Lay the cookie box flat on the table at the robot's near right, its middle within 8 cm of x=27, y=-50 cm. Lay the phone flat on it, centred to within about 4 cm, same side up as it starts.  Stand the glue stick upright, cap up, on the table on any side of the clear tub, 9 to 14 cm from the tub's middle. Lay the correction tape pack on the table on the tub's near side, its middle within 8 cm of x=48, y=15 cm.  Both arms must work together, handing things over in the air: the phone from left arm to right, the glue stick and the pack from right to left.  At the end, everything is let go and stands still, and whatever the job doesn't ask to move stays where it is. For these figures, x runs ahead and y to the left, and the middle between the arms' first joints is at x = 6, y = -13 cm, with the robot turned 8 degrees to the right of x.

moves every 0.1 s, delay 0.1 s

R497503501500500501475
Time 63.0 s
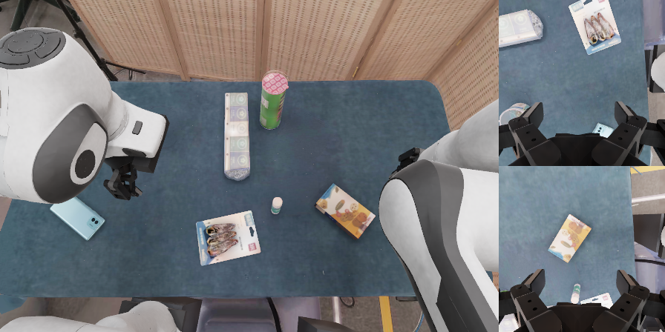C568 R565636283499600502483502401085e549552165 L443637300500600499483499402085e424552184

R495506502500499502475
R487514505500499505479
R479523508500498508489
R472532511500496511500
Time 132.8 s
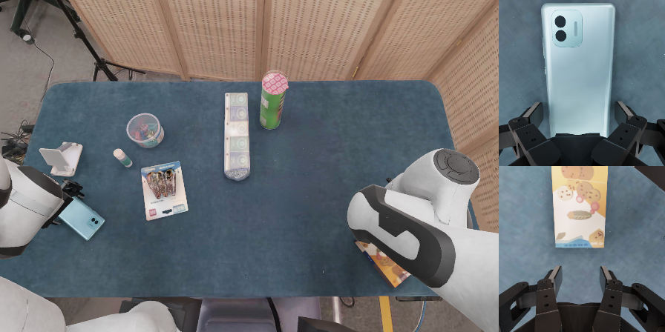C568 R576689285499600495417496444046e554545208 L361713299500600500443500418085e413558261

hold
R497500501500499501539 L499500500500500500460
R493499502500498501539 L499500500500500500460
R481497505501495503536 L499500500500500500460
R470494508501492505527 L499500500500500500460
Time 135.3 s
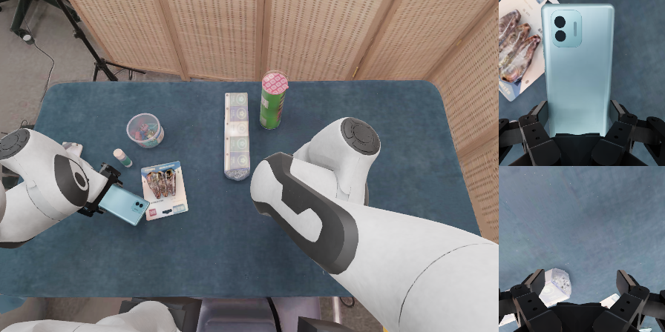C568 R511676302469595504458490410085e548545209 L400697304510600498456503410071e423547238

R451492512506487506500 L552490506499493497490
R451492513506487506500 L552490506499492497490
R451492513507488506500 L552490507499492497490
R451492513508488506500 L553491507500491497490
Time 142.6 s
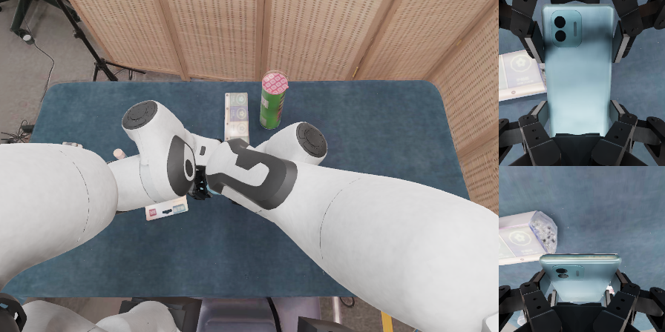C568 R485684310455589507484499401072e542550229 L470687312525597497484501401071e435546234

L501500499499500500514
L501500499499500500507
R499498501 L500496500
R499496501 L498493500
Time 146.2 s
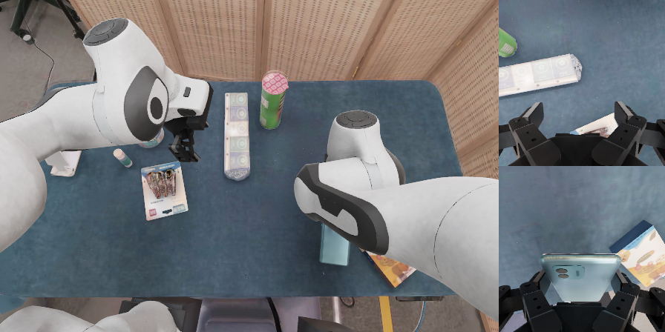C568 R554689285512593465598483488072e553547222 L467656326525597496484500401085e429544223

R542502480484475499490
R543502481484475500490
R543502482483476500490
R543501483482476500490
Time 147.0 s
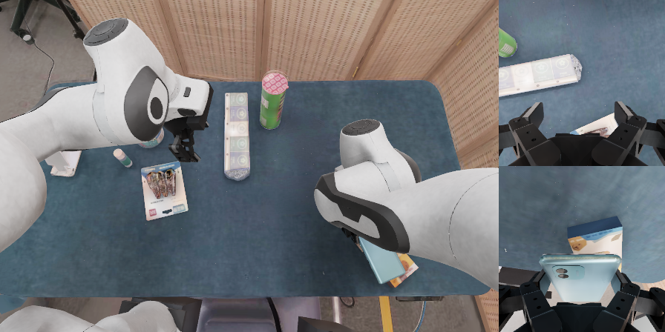C568 R575691275530582452591490540072e556549226 L467656326525597496484500401085e429544223

R534515487484484501490
R524521491488490500490
R517523495491494499490
R512519498494496498490
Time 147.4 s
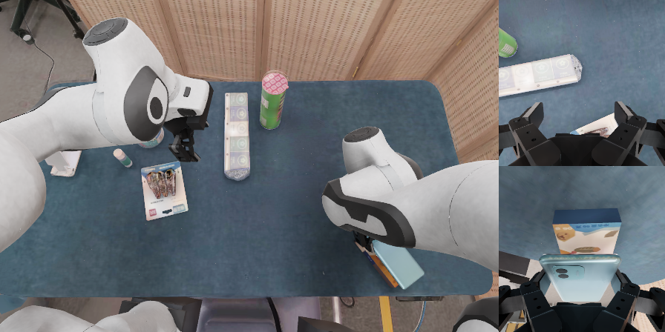C568 R583694272536577447584498554072e558551232 L467656326525597496484500401085e429544223

R510517501496497498490
R509515501498498498490
R509513501
R509512501
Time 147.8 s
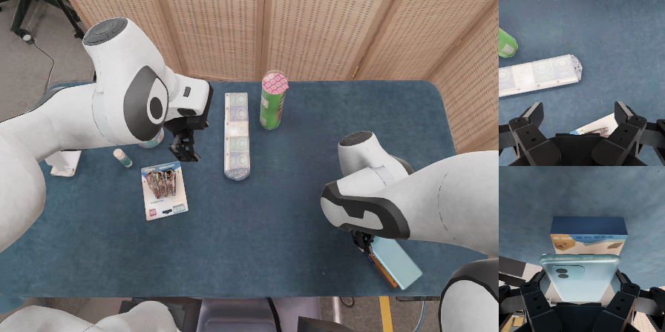C568 R583699271537575445583501556072e559553237 L467656326525597496484500401085e429544223

R509511500
R509512500
R509511500500501497490
R509511500500501497490
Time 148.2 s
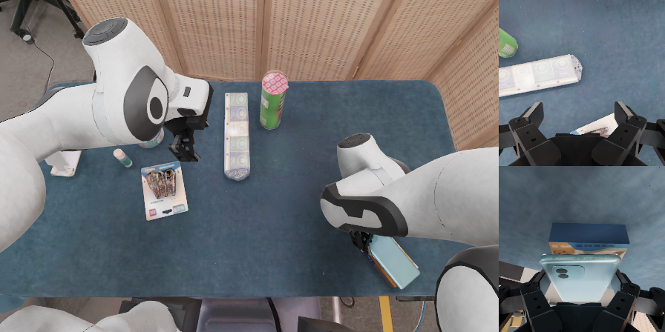C568 R583702271536575445582501557072e560555239 L467656326525597496484500401085e429544223

R510508500500501497490
R510505500499500496490
R510503500499500496490
R509502499500500496490
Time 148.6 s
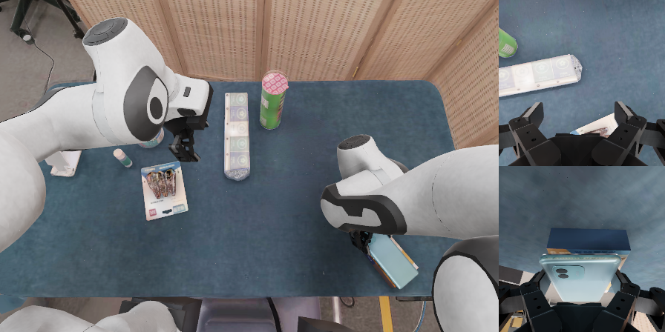C568 R583704272536575445583502556072e560556241 L467656326525597496484500401085e429544223

R509502499500500496490
R509501499500501496490
R507502498499501497490
R504501499
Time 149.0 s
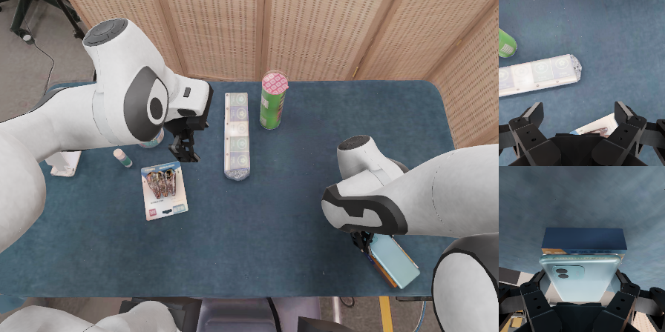C568 R585704272537575445583500556072e560556241 L467656326525597496484500401085e429544223

hold
hold
hold
hold
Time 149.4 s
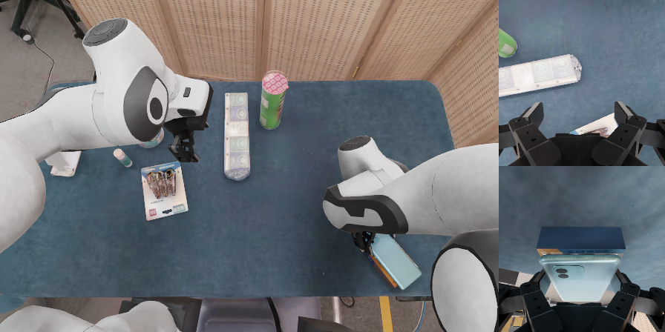C568 R586704271538574445583500556072e560556242 L467656326525597496484500401085e429544223

hold
hold
hold
hold
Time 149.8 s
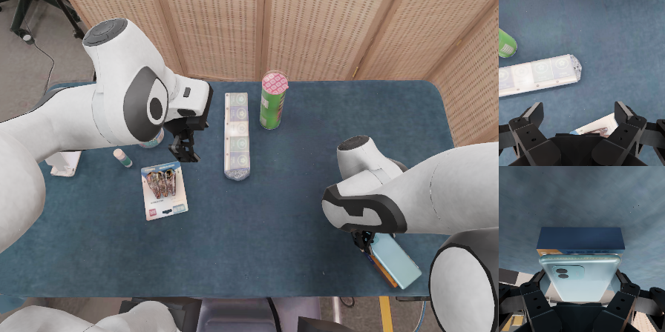C568 R586704271538574444583499556072e560557242 L467656326525597496484500401085e429544222

hold
hold
R500500499500500500514
R500500499500500500513
R500500499500500500513
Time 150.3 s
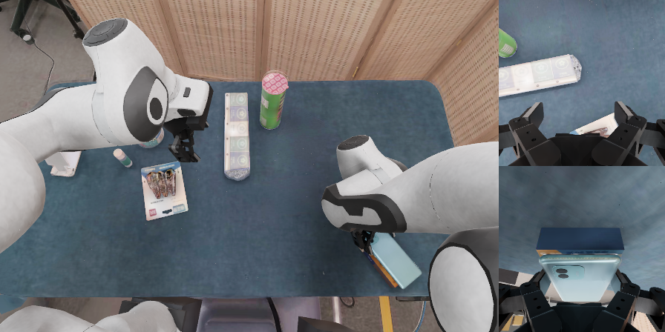C568 R586704272538574444583499556075e560557242 L467656326525597496484500401085e429544222

R500500499500500500507
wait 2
R500496499
R500493499
R500483499
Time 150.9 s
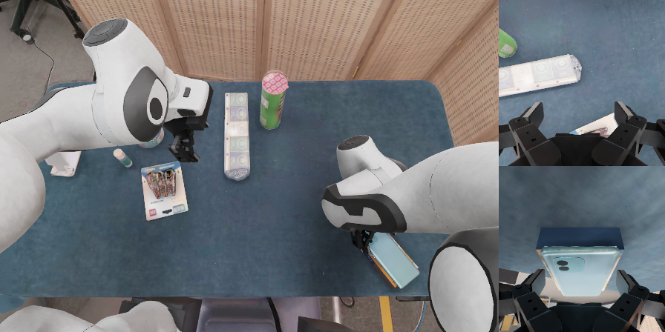C568 R586704272538574444583499556085e560556242 L467656326525597496484500401085e429544222

R500473500
R503462500
R504455500
R509453498501499503500
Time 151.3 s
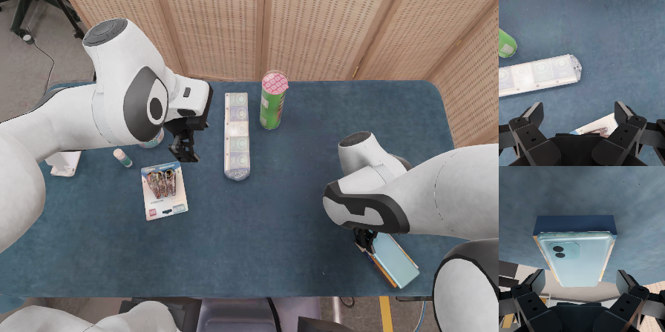C568 R587699272540572444583497556085e560555239 L467656326525597496484500401085e429544222

R514455496501499504500
R518461494501500504500
R521466492501500505500
R517475491501500505500
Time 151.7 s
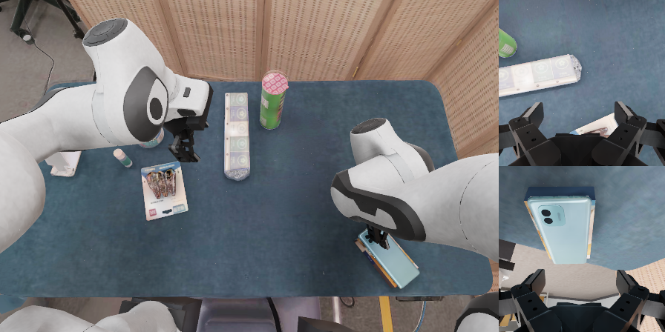C568 R592687273541572444583496556085e559550230 L467656326525597496484500401085e429544222

R513482491500500504500
R506490491500500504500
R501495492500499503500
R499497493500499503500
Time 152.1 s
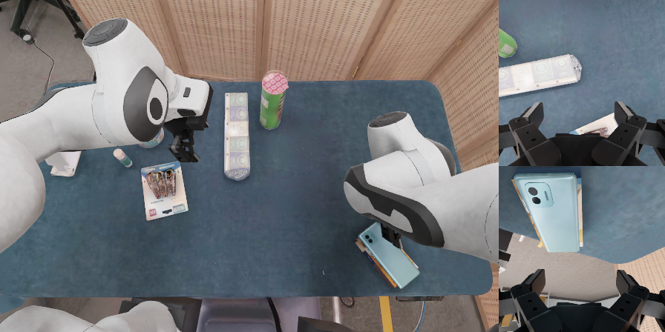C568 R597682273540573444583497555085e559549226 L467656326525597496484500401085e429544222

R498498493500499503500
R498498494500499503500
R498498494500499503500
R498498495
R498498496
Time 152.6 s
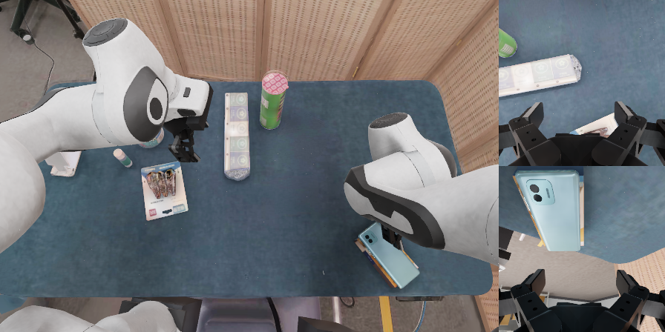C568 R597682272540573444583498556085e559548225 L467656326525597496484500401085e429544222

R498499498
hold
R498501501
R498502502
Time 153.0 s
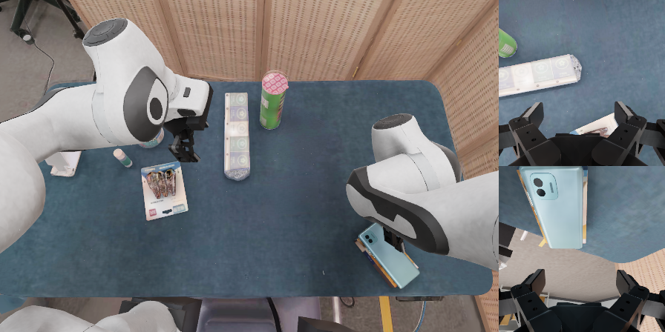C568 R597681271538574444583499556085e559548223 L467656326525597496484500401085e429544222

R499503502
R500503502
R500502502
R501502502
R500502501
R500502501
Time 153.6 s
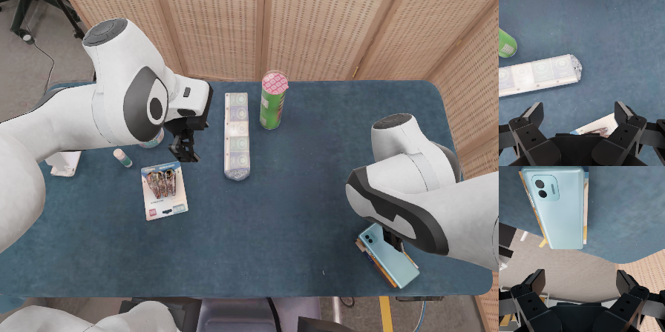C568 R596681271538574445583499556085e559548223 L467656326525597496484500401085e429544222

R500502501
hold
hold
hold
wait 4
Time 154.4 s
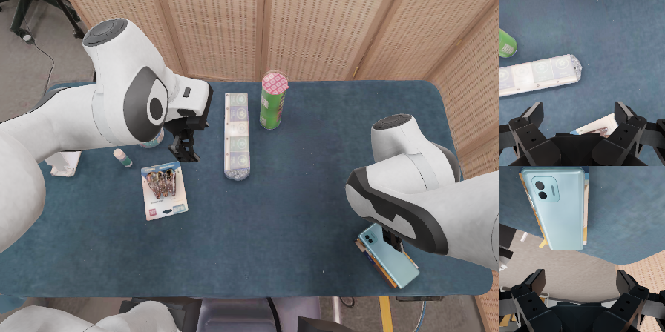C568 R596681271538574445583499556085e559548223 L467656326525597496484500401085e429544222

hold
hold
hold
hold
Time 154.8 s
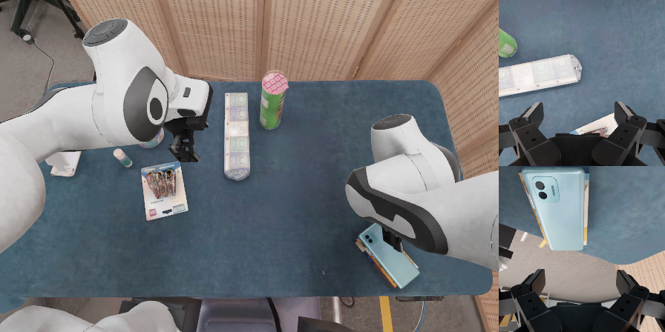C568 R596681271538574444583500556085e559548224 L467656326525597496484500401085e429544222

done
